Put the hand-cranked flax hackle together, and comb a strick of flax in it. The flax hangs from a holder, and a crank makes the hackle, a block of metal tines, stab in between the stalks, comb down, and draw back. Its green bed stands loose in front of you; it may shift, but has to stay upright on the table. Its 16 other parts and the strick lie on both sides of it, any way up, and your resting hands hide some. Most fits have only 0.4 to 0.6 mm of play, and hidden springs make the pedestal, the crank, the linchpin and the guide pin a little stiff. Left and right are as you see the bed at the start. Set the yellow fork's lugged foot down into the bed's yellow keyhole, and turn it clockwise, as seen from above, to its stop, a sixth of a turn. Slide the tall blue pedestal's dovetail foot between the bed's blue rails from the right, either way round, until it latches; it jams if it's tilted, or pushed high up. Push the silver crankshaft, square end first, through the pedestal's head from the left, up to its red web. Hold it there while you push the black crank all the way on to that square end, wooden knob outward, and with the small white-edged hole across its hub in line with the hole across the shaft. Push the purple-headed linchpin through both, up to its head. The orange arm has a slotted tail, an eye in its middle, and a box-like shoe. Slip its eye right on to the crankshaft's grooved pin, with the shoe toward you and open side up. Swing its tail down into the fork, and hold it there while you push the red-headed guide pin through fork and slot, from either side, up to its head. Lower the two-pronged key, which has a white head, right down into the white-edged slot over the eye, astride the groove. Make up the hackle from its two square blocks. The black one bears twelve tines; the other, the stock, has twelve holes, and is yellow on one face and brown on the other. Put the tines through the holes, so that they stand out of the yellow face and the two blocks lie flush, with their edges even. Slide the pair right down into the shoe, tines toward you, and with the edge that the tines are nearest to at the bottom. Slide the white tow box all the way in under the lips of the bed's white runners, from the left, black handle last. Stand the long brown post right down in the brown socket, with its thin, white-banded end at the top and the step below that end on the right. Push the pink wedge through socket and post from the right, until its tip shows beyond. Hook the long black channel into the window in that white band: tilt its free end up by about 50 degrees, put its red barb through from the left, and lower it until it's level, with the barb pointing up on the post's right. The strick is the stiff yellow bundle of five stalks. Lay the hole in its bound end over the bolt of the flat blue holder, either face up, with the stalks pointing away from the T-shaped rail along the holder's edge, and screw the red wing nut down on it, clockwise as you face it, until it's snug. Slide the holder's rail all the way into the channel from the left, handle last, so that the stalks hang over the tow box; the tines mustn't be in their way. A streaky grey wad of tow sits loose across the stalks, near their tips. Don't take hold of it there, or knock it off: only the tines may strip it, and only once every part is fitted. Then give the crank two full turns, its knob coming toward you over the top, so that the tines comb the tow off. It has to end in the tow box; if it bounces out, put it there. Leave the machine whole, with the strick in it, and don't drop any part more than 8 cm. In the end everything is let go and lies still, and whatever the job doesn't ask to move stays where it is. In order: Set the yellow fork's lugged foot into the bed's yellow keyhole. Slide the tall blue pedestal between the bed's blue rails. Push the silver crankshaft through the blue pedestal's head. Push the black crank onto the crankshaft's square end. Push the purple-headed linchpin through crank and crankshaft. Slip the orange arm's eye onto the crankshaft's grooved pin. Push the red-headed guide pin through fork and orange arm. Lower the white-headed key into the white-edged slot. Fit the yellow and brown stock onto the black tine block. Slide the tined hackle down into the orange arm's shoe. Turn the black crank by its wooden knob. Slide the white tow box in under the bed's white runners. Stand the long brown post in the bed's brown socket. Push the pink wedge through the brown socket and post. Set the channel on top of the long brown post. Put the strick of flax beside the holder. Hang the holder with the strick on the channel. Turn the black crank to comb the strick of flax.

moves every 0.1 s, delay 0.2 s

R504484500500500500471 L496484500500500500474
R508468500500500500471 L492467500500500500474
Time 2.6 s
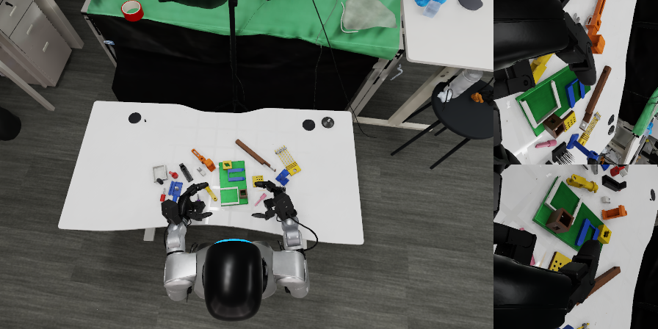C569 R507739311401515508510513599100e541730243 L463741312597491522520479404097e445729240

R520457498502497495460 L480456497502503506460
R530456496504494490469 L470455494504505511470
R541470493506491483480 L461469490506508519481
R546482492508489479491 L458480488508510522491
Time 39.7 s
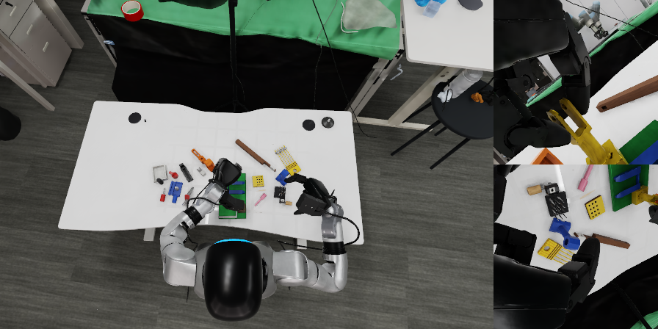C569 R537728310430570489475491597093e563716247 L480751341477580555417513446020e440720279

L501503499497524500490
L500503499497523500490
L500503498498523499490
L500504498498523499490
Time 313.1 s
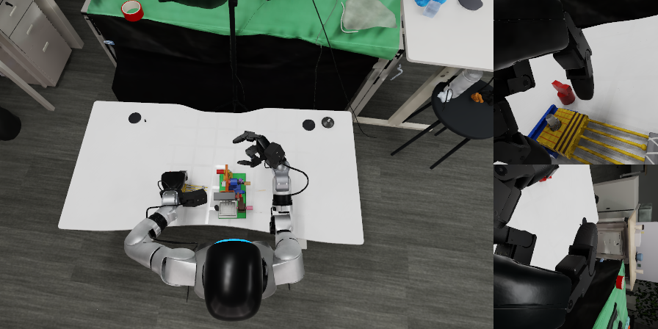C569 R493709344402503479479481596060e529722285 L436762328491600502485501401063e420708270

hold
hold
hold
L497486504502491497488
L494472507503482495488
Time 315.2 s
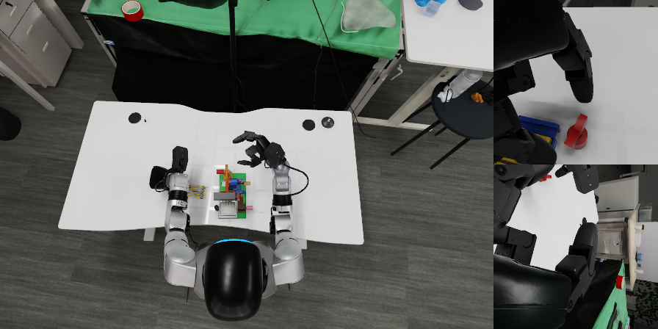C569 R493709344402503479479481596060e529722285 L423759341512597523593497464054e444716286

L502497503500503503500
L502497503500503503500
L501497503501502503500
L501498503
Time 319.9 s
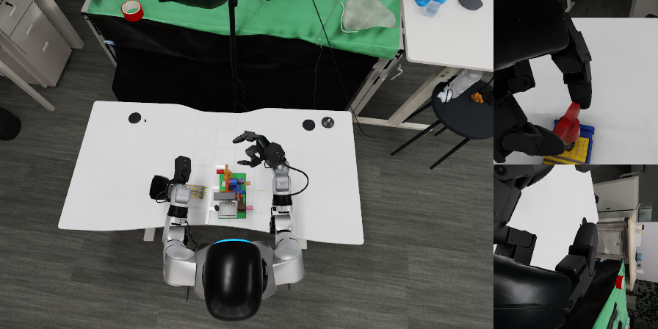C569 R493709344402503479479481596060e529722285 L426754329509597523592500460036e441723276

L501503499
hold
L500502499
hold
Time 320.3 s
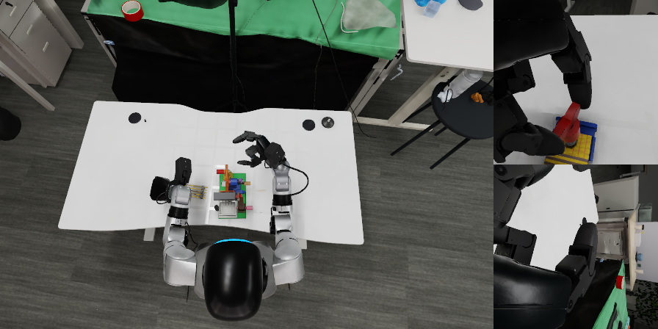C569 R493709344402503479479481596060e529722285 L427755329510597523592500460036e441723275

hold
hold
hold
hold
hold
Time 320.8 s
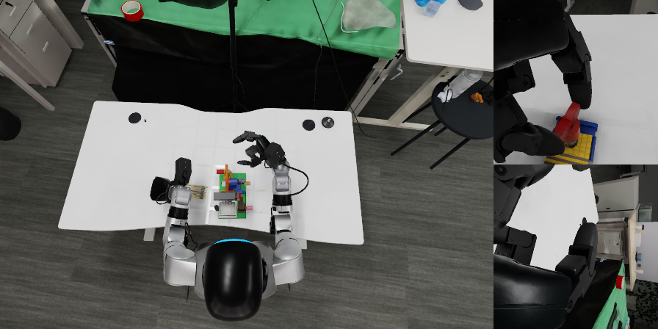C569 R493709344402503479479481596060e529722285 L427755329510597523592500460036e442724275

hold
L501503500500492500490
L501507501499486500490
L498506501499488501490
L492504500499494502490
L494501501
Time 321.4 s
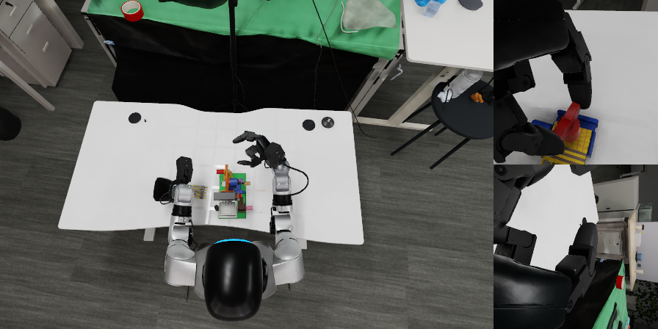C569 R493709344402503479479481596060e529722285 L428757329509597523595498470036e445724276

L498500502
L502499501
L505498500
L504498500
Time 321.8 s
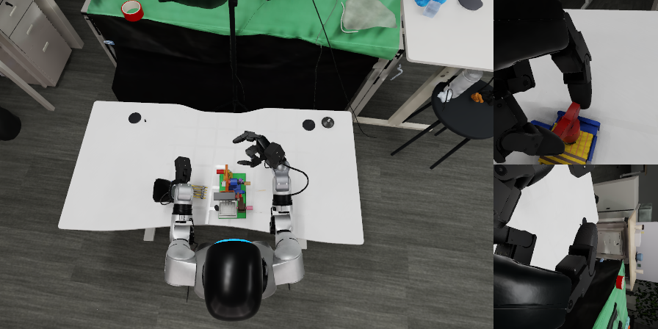C569 R493709344402503479479481596060e529722285 L427758329508597522596499471036e446724277

L502499500
L499500500
L499501501
L498502501
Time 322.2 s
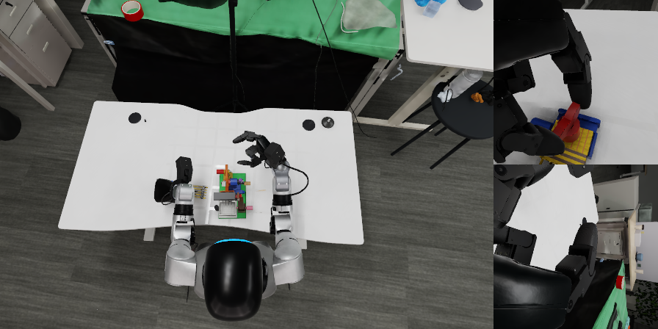C569 R493709344402503479479481596060e529722285 L428758329508597523596499471036e447724277

L498501501
L498500501
hold
L500501501
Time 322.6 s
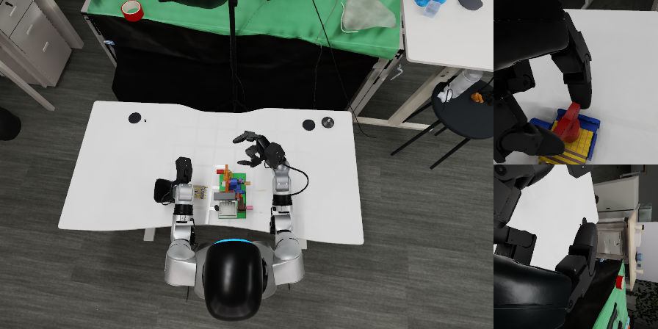C569 R493709344402503479479481596060e529722285 L427759329508597523596499471036e447724277

hold
L500503500
L501503500
L501502500
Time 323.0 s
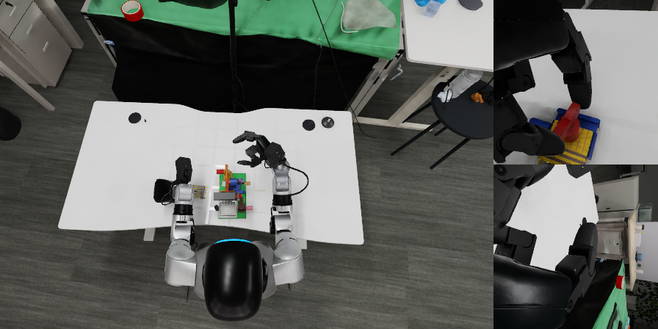C569 R493709344402503479479481596060e529722285 L427759329508597523596499471036e447724277

hold
hold
hold
hold
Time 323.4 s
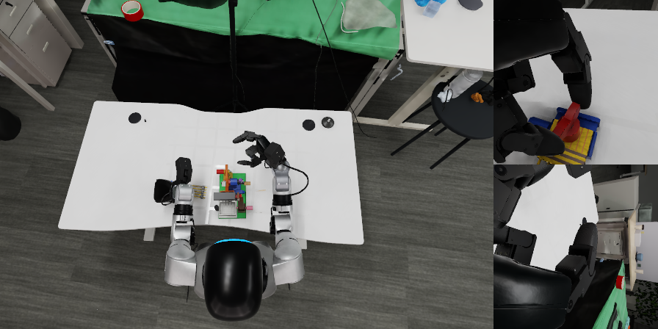C569 R493709344402503479479481596060e529722285 L427759329507597523596500471036e447724277

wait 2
L500500500500500499490
hold
L500500500500508499490
L499499500500516499490
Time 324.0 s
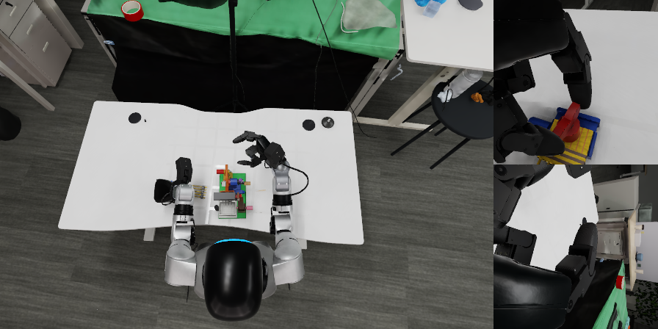C569 R493709344402503479479481596060e529722285 L427759329507597523596500471036e445724276

L502499500500522499490
L506501502500523499490
L507503503500523498490
L507503503500523498490
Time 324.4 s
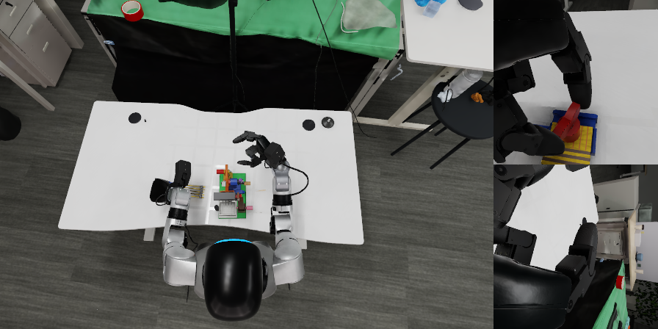C569 R493709344402503479479481596060e529722285 L425760329511597520588501452036e438723273

L507502501500524497490
L506502500500524497490
L506502500500523497490
L506502500499523497490
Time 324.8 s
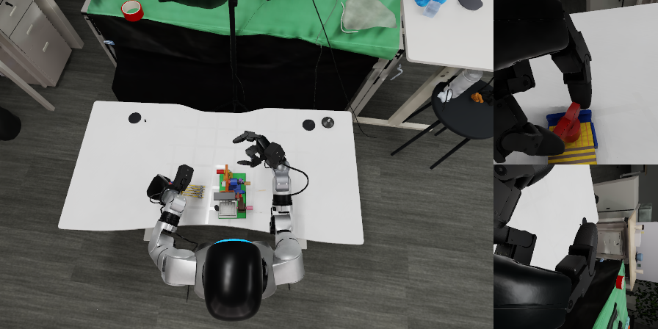C569 R493709344402503479479481596060e529722285 L425760329515597517571501429036e430720269

L506501500499523497490
L505501500499522497490
L502501500500522498490
L501501499500522499490
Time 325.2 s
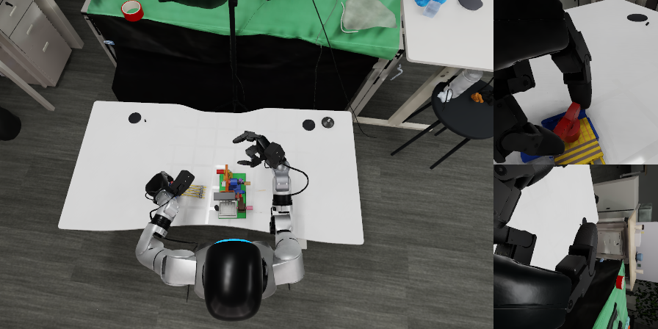C569 R493709344402503479479481596060e529722285 L427760330520597511548500412036e424715267

L500501499500522499490
L500501499499521499490
L499500500499521498490
L499500499499522498490
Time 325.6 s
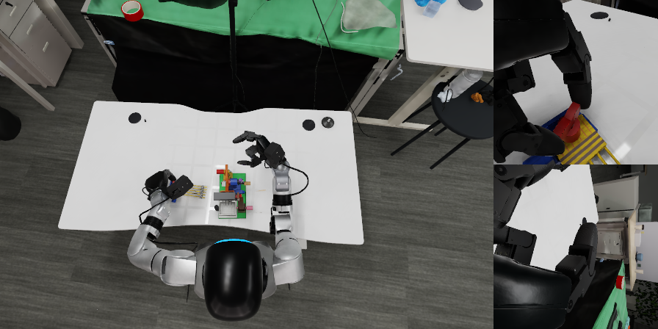C569 R493709344402503479479481596060e529722285 L427760330522597505522500402036e421711266

L499499499499522499490
L499499499499522499490
L498498499499521499490
L496498499500520499490
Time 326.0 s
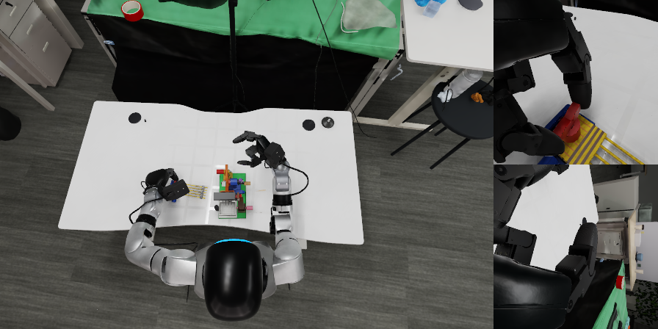C569 R493709344402503479479481596060e529722285 L428760330523597498493499400036e420709269

L496498499500512499490
L495498499500504499490
L496498500
L496498502
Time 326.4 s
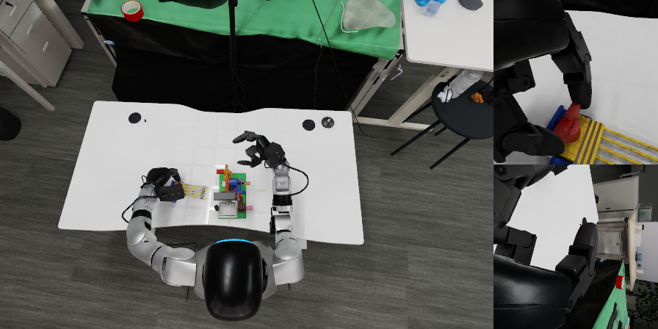C569 R493709344402503479479481596060e529722285 L428760329523597493474499403036e422708273

L500500500500500500490
hold
hold
hold
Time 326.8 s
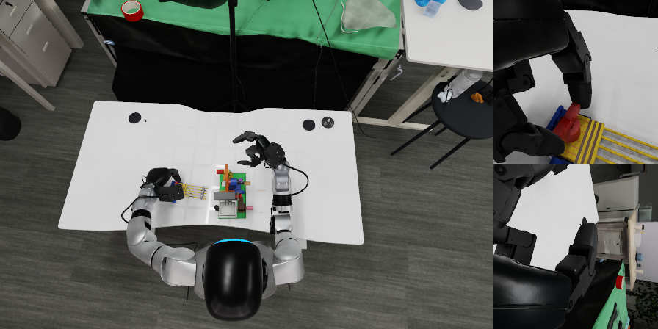C569 R493709344402503479479481596060e529722285 L428760329522597492473498404036e422708273

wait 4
L500495500
L500490500
L500486501
L499482504
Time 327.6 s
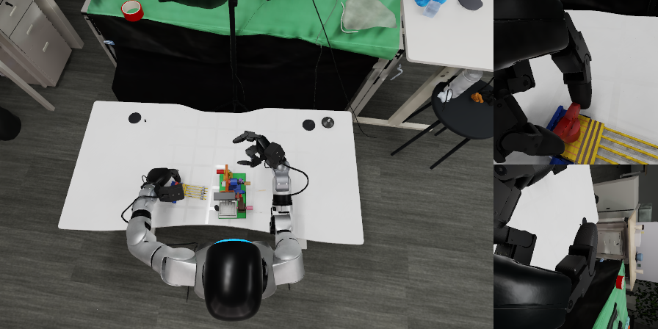C569 R493709344402503479479481596060e529722285 L429760328521597490472496404036e421708272

L499484507503498498490
L500488506503498498490
L499491506503498498490
L499491507504499498490
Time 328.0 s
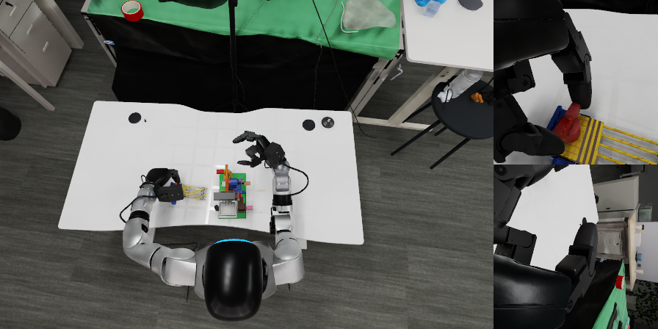C569 R493709344402503479479481596060e529722285 L428758327521597489472495404036e419706271

L498492507503499499490
L498492507503499499490
L500493505503499499490
L500496503
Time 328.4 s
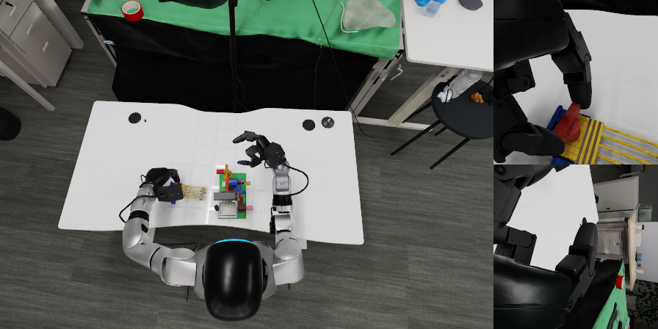C569 R493709344402503479479481596060e529722285 L428757328521597490473496404036e419706271

L500497502
hold
hold
hold
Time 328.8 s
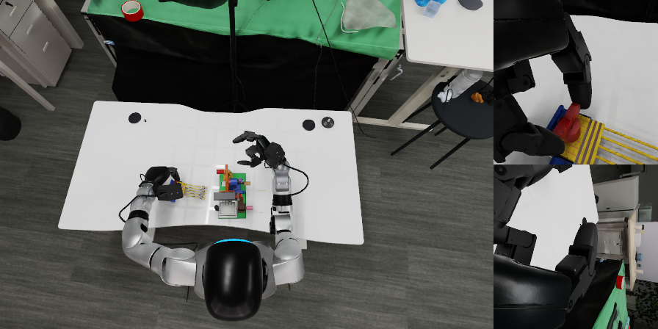C569 R493709344402503479479481596060e529722285 L428756329522597492473498404036e419706270

L499500500500491500490
L499500500500483500490
L501499501500479500490
L502498503501478499490
L500498502501477500490
L499498501500477500490
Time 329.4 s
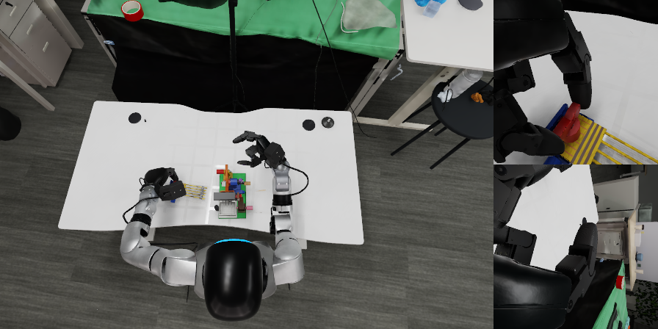C569 R493709344402503479479481596060e529722285 L428756329524597497495498400036e418707267

L501499501500477500490
L501499500500477500490
L499500499500477501490
L499499499500477501490
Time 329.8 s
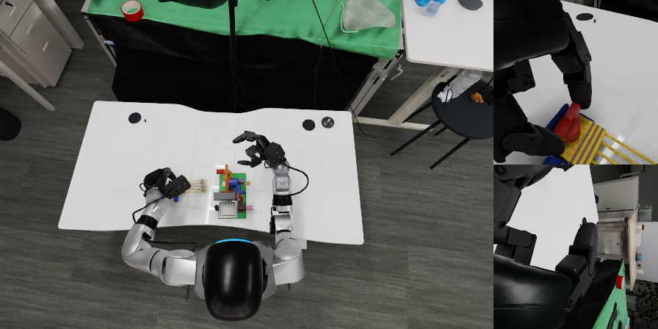C569 R493709344402503479479481596060e529722285 L428756329524597504524498403036e419709266

L499500499501477501490
L498500499501477501490
L498499500501478501490
L497499499500478502490
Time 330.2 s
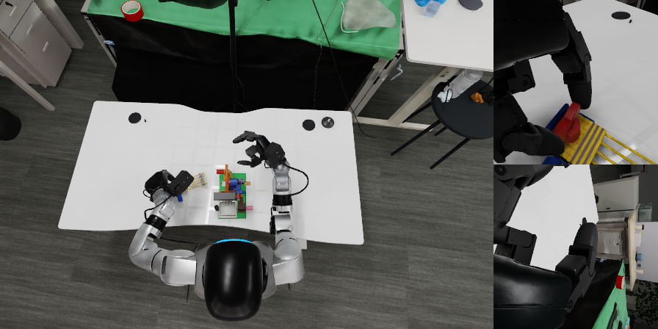C569 R493709344402503479479481596060e529722285 L428756329523597511550497414036e423714267

L498499500500478502490
L498500500500477502490
L497502500500477502490
L495504499500477503490
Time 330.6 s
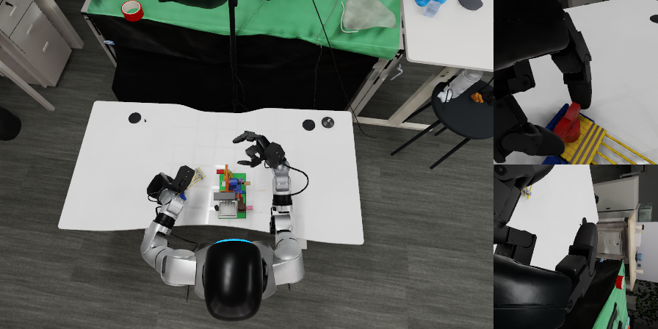C569 R493709344402503479479481596060e529722285 L429757329521597516572496431036e430719269

L494505500501484504490
L495505500501490504490
L496505501501495504490
L500504503501497503490
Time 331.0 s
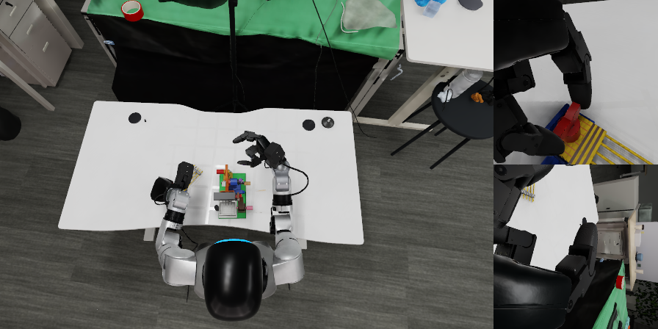C569 R493709344402503479479481596060e529722285 L428759328516597519586495449036e437723272

L500501504501500503490
L502501502
L503501500
L503501500
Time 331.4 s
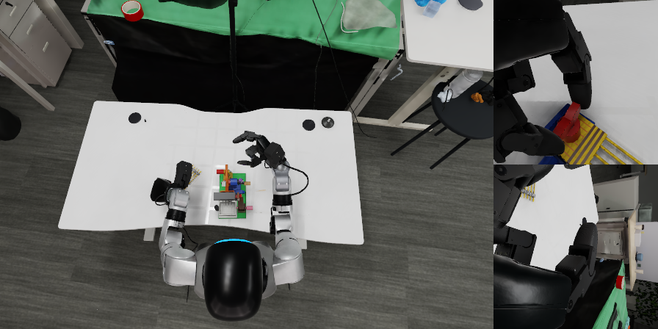C569 R493709344402503479479481596060e529722285 L427760329515597520588497452036e438724273

L503501500
L503501500
L503501500
L503501500
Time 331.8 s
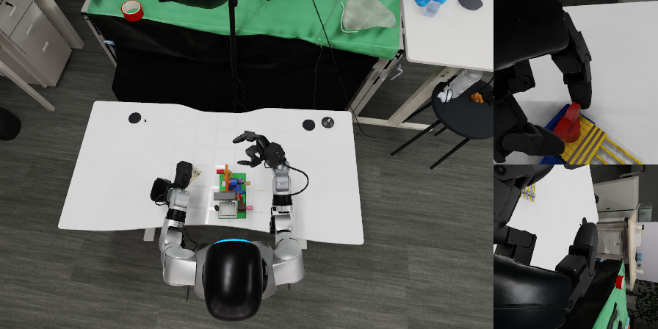C569 R493709344402503479479481596060e529722285 L427760329514597520587498452036e439724273

L502500500
L502501500
hold
hold
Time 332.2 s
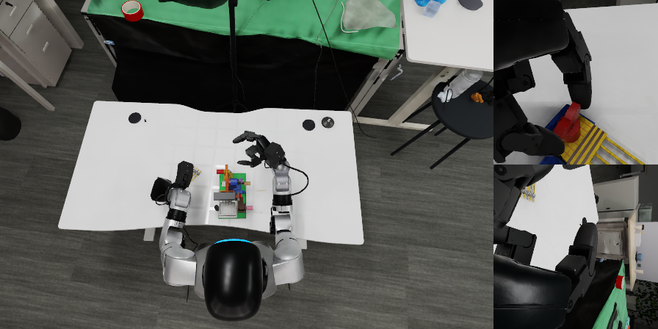C569 R493709344402503479479481596060e529722285 L427760329513597520587499451036e438724272

hold
L501500500501500500490
L501500500501499501490
L500501501501507501490
L499501500501515501490
L500501500500522501490
L501501500500523501490
L501501500499522501490
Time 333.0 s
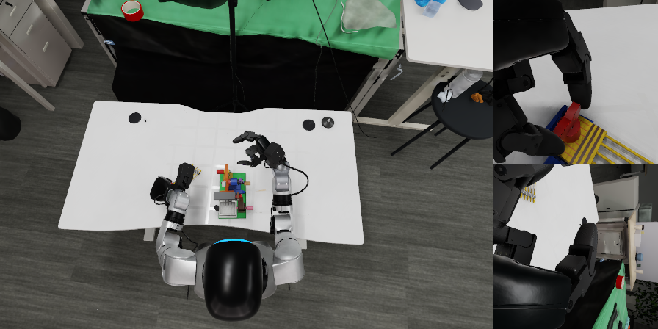C569 R493709344402503479479481596060e529722285 L427760329515597520579500438036e434722270

L501501500500522500490
L501502500500522500490
L501502500500522500490
L501502500499522500490
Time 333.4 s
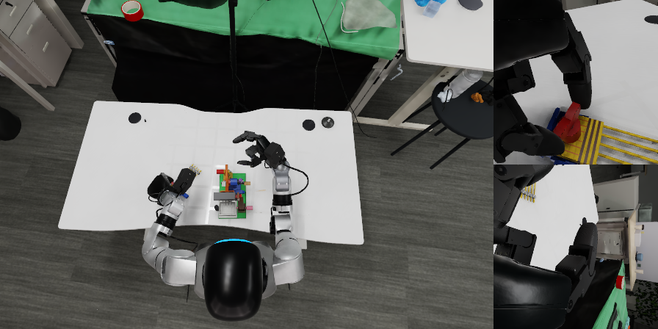C569 R493709344402503479479481596060e529722285 L427760329518597515559501419036e427718267

L500503500499522500490
L500503499499522500490
L499502499499522500490
L499502499499522499490
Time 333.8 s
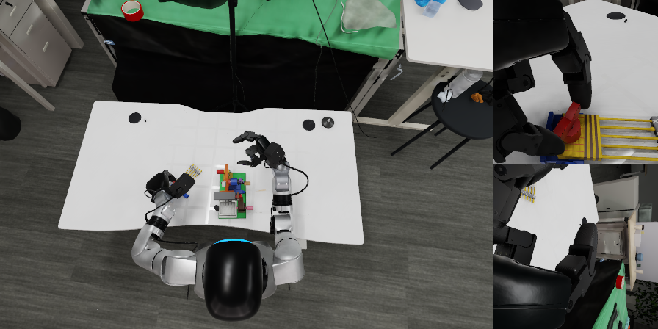C569 R493709344402503479479481596060e529722285 L428760330521597509534501406036e422713266

L499501499499522499490
L499501499499522500490
L499501498500522500490
L498501498500522500490
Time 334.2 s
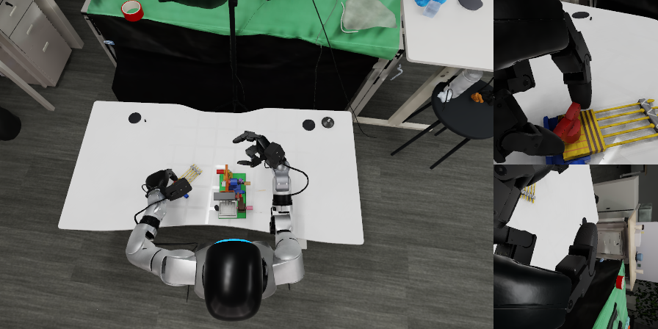C569 R493709344402503479479481596060e529722285 L428761330523597502507501400036e420710267

L496502498499522500490
L496502498499521500490
L496503498499521500490
L495502497499513500490
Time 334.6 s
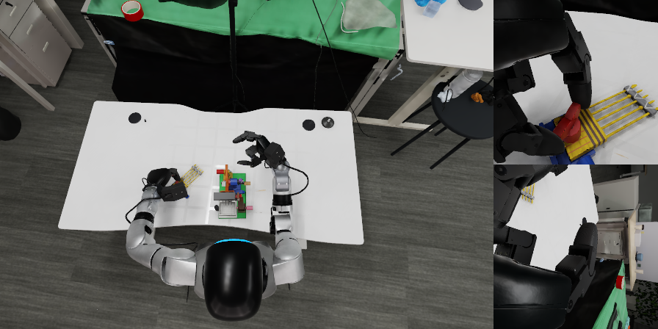C569 R493709344402503479479481596060e529722285 L429761330523597495478500402036e422709272

L493502495499504500490
L494501496
L494501498
L500500500500500500490
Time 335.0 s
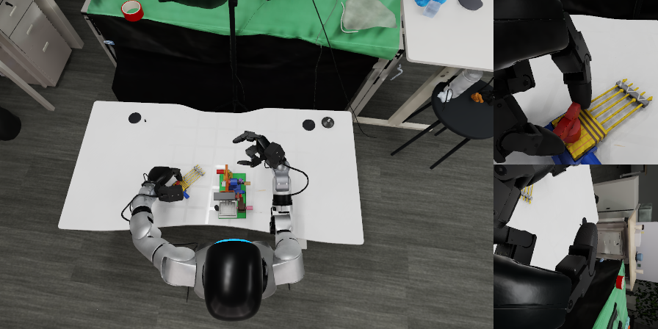C569 R493709344402503479479481596060e529722285 L429761330523597493465501406036e424709277

hold
hold
hold
hold
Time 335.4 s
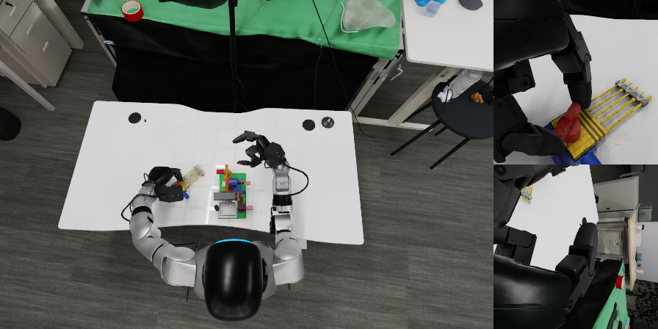C569 R493709344402503479479481596060e529722285 L430761330522597493465501406036e424709277

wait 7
L499491499498497497490
L499482499497495495490
L501478499494490490490
L501475505495486486490
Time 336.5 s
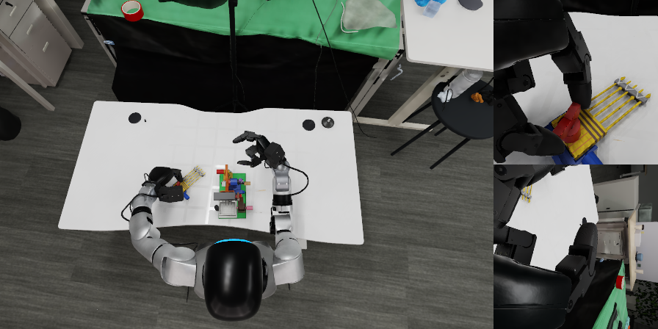C569 R493709344402503479479481596060e529722285 L430761327522597487464496407036e423708275

L502474507494484484490
L500475507494484483490
L499475506494483484490
L499476506494483484490
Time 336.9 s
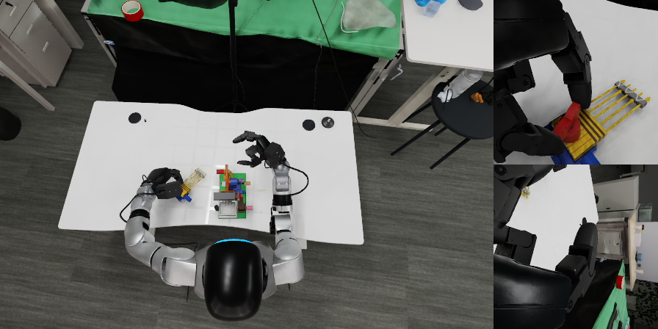C569 R493709344402503479479481596060e529722285 L432755326539590479476488404036e420707272

L499476505493483484490
L500476505493484484490
L498481506497488489490
L496485507501493494490
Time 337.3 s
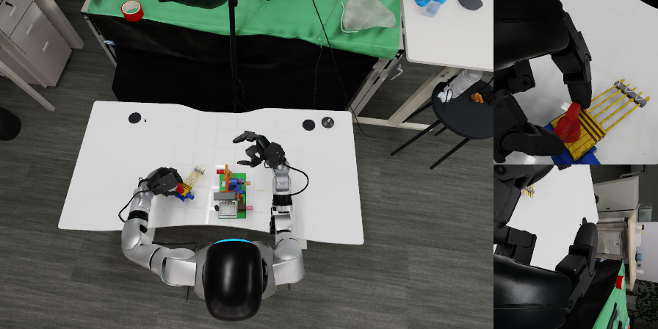C569 R493709344402503479479481596060e529722285 L433751325557579477489479403036e419706270

L495489508503496498490
L494490508504496499490
L494490508504496499490
L494490508504496499490
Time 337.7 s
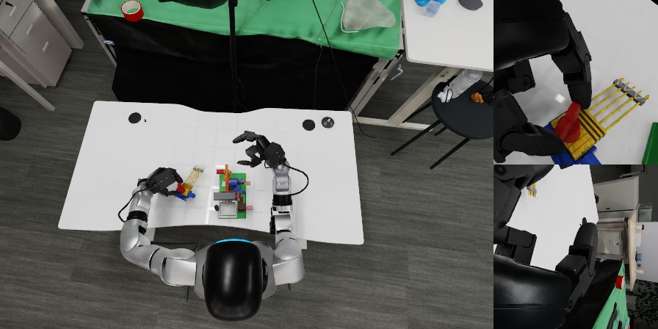C569 R493709344402503479479481596060e529722285 L434750325561576476491476403036e418705269

L495492506503497499490
L497495504
L498497503
L499498502
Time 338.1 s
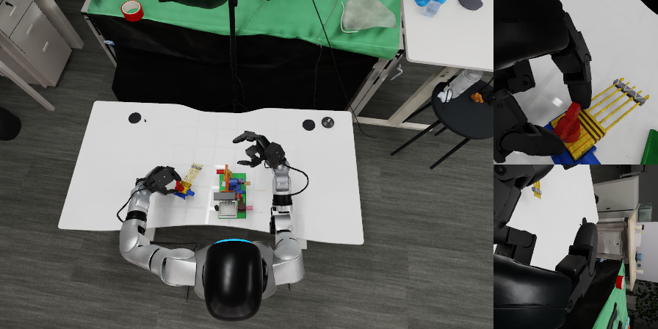C569 R493709344402503479479481596060e529722285 L433748327562576480494479402036e418705269

hold
hold
hold
R503493496511502497500 L511489501495500492490
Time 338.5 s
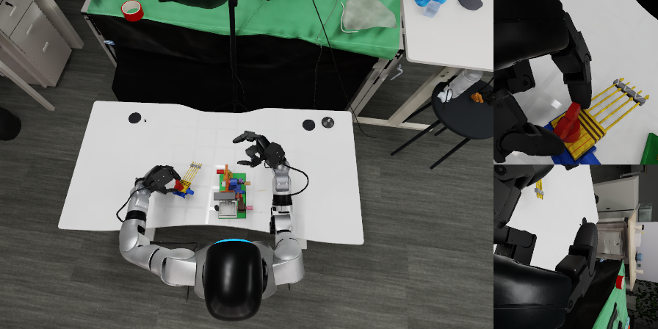C569 R493709344402503479479481596060e529723285 L432747327562576481495480402036e418704270

R506487492522504493500 L522478502489500484490
R508483488530505490500 L531469503485501477490
R509483488531505489500 L534467502483501475490
R509483488532505490500 L536468501482501474490
R509483488532505490500 L537468501482501473490
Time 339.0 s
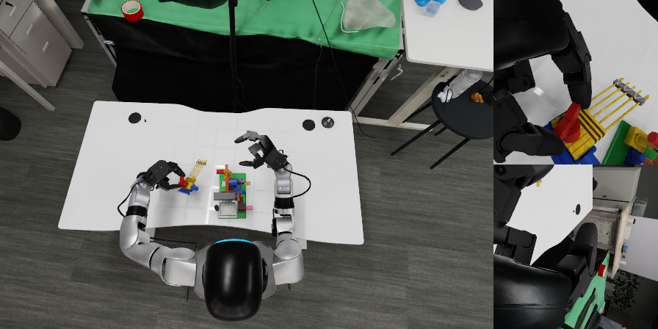C569 R495703341402517487481456587060e531724283 L440738329577557472489468406036e419703273

R509483487532505490500 L537467501482501473490
R509484487532505489500 L536467501482501474490
R509484488531505490500 L536466501482501474490
R510484488531506490500 L536466501482501473490
